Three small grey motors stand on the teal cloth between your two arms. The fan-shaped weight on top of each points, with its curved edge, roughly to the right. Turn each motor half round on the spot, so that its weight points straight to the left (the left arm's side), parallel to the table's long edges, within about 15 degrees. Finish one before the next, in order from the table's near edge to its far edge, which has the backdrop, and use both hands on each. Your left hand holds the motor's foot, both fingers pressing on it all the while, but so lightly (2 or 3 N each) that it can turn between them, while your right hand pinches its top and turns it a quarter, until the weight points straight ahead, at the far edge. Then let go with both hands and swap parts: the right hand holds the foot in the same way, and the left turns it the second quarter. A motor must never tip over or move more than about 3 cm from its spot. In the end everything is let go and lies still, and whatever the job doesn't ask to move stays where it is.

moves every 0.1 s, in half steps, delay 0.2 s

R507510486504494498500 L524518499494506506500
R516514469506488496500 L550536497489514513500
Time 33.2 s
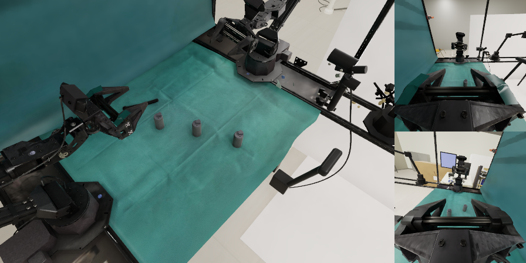C553 R518630435432500426427487567075 L455619371569497572572503431074

R522526457508484494500 L566548498485518517500
R523526455507484488493 L570540500485516513493
R521524453507484484493 L570536500487514511493
R520518455505486482495 L566534500486514509500
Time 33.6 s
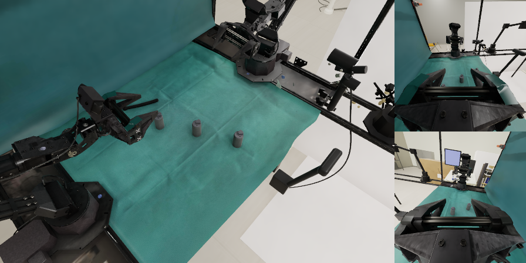C553 R522634430439507421421488561072 L465628371575511565566503425072

R519514453505488478495 L566532502488512507495
R521516451506488472500 L566534504490510509495
R518512459505490474500 L554526503492508506500
R516510459507492474500 L556524503494508504500
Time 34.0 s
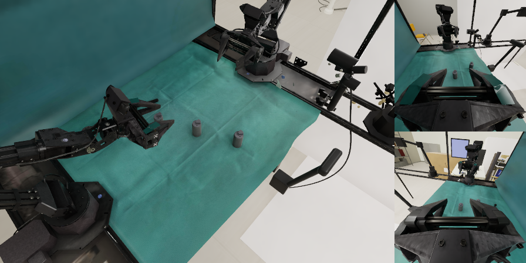C553 R526639423447519418416498554065 L476638371578523558559501420064

R520512455508494471500 L560528505494506504500
R516510461507494478500 L550522503494506502500
R518510459507496474492 L554520501496506502500
R520512455508498469492 L556526505494504502500
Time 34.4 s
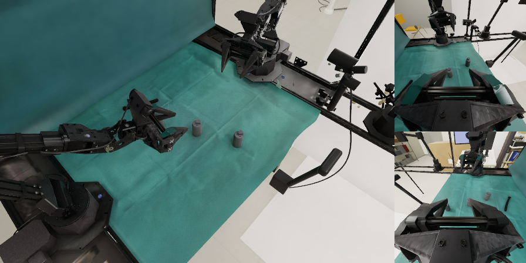C553 R530643416455533417414510551065 L486645371579531552555500417064

R516508463507500476495 L548514503
R518508459511500475500 L550516503498504500500
R518514455514504469500 L556524505498502500500
R514508465511502479500 L542514506
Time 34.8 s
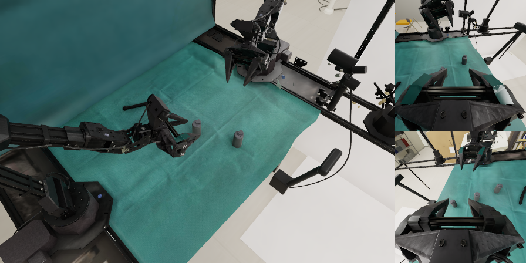C553 R533647411461545420418523552057 L494652371579536549553498415064

R516506463511504481500 L544514502500502498500
R516510457513508475500 L550518507
R521516451518510471500 L554528507502500498500
R519514451520512471500 L556528503502502498500
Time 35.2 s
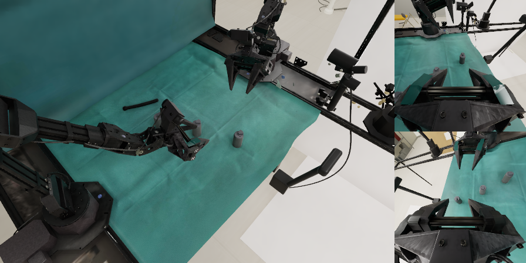C553 R536651404467559426426532559057 L502660372578539548553497415064

R519514453521518473500 L552524507502500498500
R517514453521522475500 L549522509502498496500
R518512457521522479500 L545518510504496494500
R514514461521524481500 L543512510506496494500
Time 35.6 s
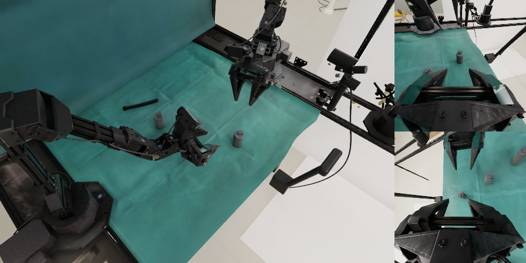C553 R540656397473575440441536572057 L510669373578541548553498415064

R510510463519528483500 L538514508506496494500
R508512467519530485500 L535512510506494494500
R506512470519532489500 L531510510506494494500
R504510472518534491500 L527504511506494494500
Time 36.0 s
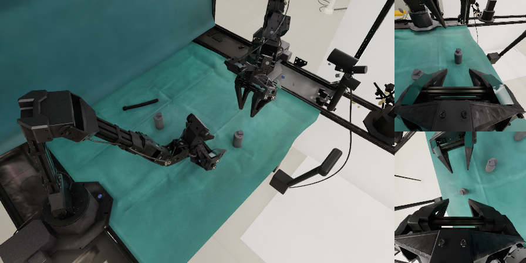C553 R542661391474586457461532586057 L516676374576541550555499417064

R505506474518534495500 L525500511506494492500
R503504478518534497500 L525498509508494492500
R499504482516536499500 L521498511508492492500
R499502482514536503500 L521492511510494491500
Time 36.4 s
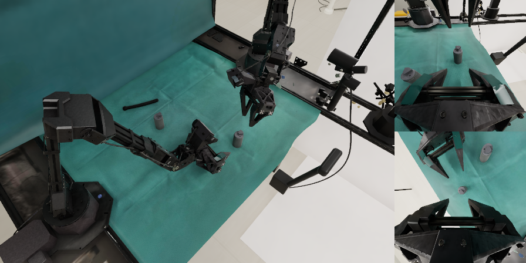C553 R542666387471593476484521597057 L519682375574540554559500419064

R499494488508522504500 L517482509508496492500
R497492488508522504500 L514482507506496492500
R495492490508526506500 L514482507508496492500
R496492492506522506500 L514480505508496492500
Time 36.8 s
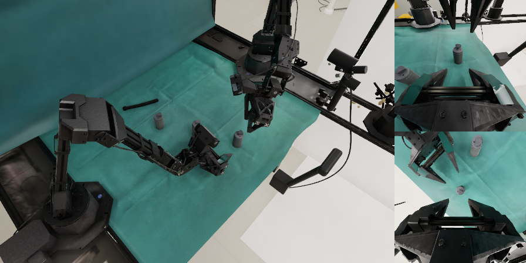C553 R542670385468594490503512599057 L520685375573538557561501421064

R498490492504518506500 L512478507508496494500
R496490494504518508500 L512478507506496492500
R494492494506520508500 L512480507506496492500
R496490494504516506500 L514476507506496492500
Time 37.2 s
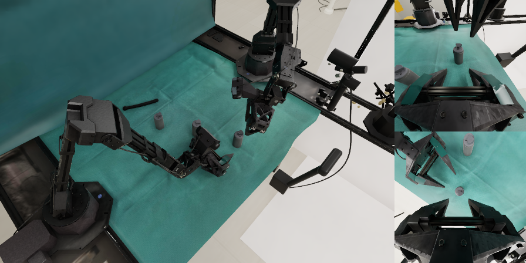C553 R542672384465594501518506598057 L521686376572536560563503422064

R496484494500508506500 L512474503504498494500
R496480494 L512470503504500494500
R498478494 L508476502504500494500
R500478494 L506474504504500494500
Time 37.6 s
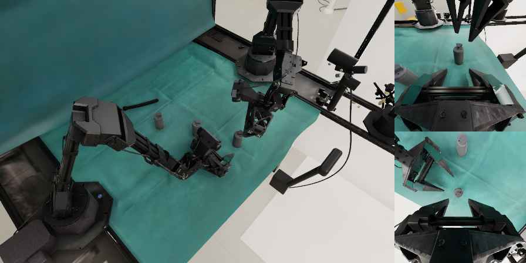C553 R541674384464593507525503597057 L522687376571535561564503424064

R498478492 L508472502504500494500
R498478494 L506474504504500494500
R498478494 L508472504504500494500
R498478494 L508470502504500494500
R498476492 L508472502502500494500
R498478494 L508472504504500494500
R498478494 L508472502504502494500
R498478494 L508472504504500494500
R500478494 L506472502502500494500
R500476494 L506472504502500494500
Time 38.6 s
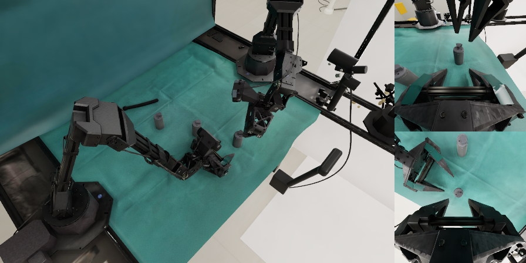C553 R541674384464593507525503597057 L522687376571534561564503424064

R498476494 L508472504504500494500
R496478494 L506472504504500494500
R498478494 L508468504502500494500
R498476494 L508470502504500494500
R498476494 L506472502504500494500
R498476494 L508472502504502494500
R498476494 L508472502502500494500
R498478496 L508470504502500494500
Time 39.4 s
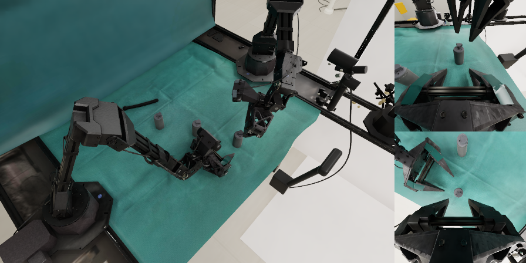C553 R541674384464593507525503597057 L522687376571534561564503424064

R498476494 L506474502502500494500
R498478494 L506470504502500494500
R498478496 L508470504504500492500
R498478494 L510470501504500494500
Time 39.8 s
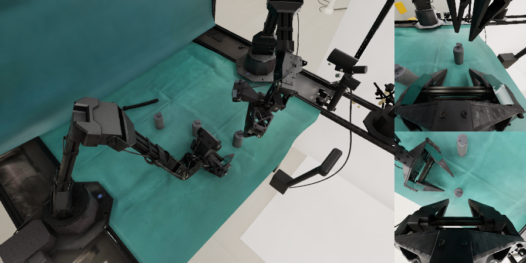C553 R541674384464593507525503597057 L522687376571535561564503424064

R496478494 L508470502504502494500
R498478496 L508468504502500492500
R496478496 L508470502502500492500
R498476494 L508470502502500494500
R498478494 L506472502502500494500
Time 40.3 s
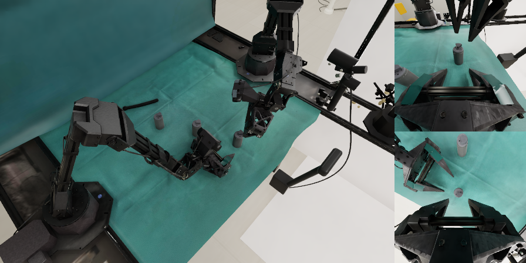C553 R541674384464593507525503597057 L522687376571534561564503423064

R498478494 L508472502502500494500
R498478496 L508470502502500492500
R498480496 L506470504504500492500
R498480496 L508472502504500494500
R500478496 L508470502504500494500
R500480494 L506472504502500494500
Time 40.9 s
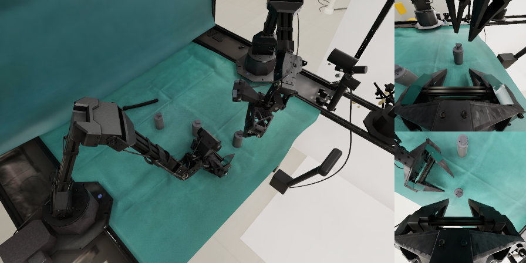C553 R541674384463593507525503597057 L522687376571534561564503423064

R500480496 L506472502502500494500
R500480494 L506474504502500494500
R500482494 L508472502502500494500
R488494501498500500500 L517478519
R476510505500502500500 L530484532502500496500
R472524510 L539482544
R470526510 L539480546502498496500
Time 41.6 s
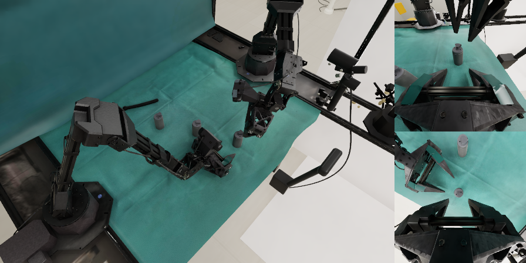C553 R541674383464593506525503597057 L525688377572535560564503423064

R478522509 L532478538
R482518509 L530474532
R484514507 L528470528504498494500
R486510507 L524468527504498492500
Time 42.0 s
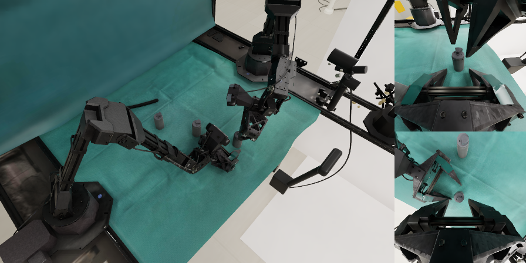C553 R537680384464593507526503597057 L530689383571536561564503423064

R486508507 L522466527504498492500
R486506507 L517468525504498492500
R488506505 L519466523504498492500
R488502507 L513466519504498492500
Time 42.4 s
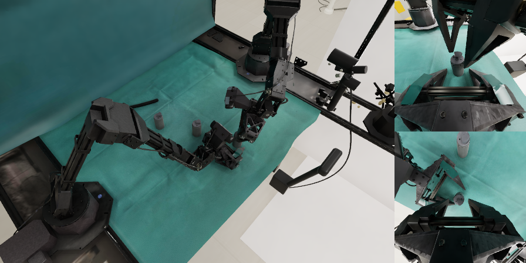C553 R537682384464593507525503597057 L533690385571535561564503423064

R490498507500500502495 L509466518504498492495
R492494504500500502495 L505466514504498494495
R492494506500500502495 L505466514504498494495
R494494506500500500495 L505464512504498494495
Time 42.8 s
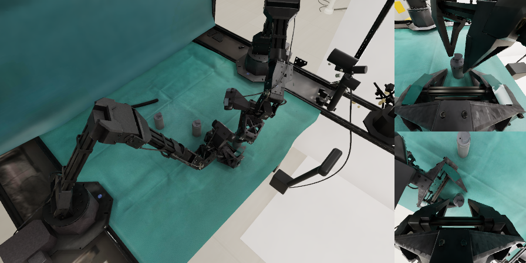C553 R536683384464593507525503597053 L534690386571535561564503424060

R494494504500500500495 L505466512504498494495
R494494504500500500495 L505464512504498494495
R492492506 L505466512504498494500
R492492506 L505466512504500494500
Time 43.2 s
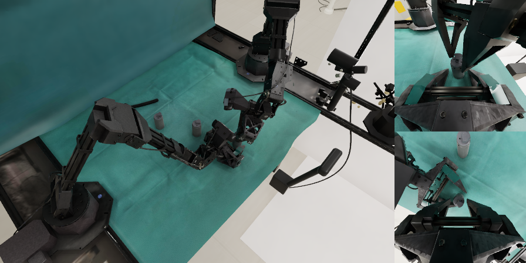C553 R536683384464593507525503597046 L534690386571535561565503424053

R492492504 L507466512504500494500
R492494504 L509460512504500492500
R494492504 L505464512504498492500
R498492502 L507462510504498492495
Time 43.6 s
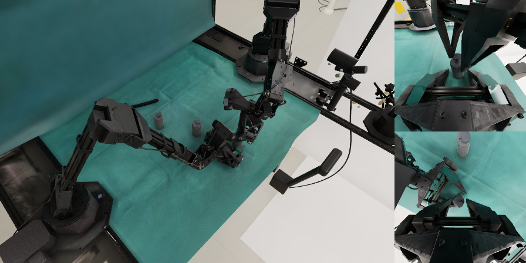C553 R536683384464593507525503597045 L534690386571535561564503423052

R502490500498498502500 L508464500504500492495
R502490500 L506464504504498492495
R502490502 L508464504504500492495
R500490502 L506468504504500494495
